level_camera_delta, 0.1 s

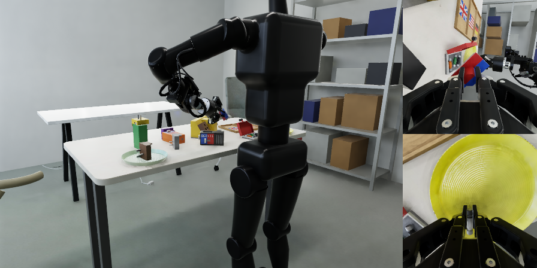R 411 339 1554, 0 100 1, 99 0 13, 12. L 100 217 1330, 57 34 74, 21 -94 27, 19. Camera 369, 0 23 97, 100 0 0

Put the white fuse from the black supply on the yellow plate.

R503511497499501499489 L500500500500500500481
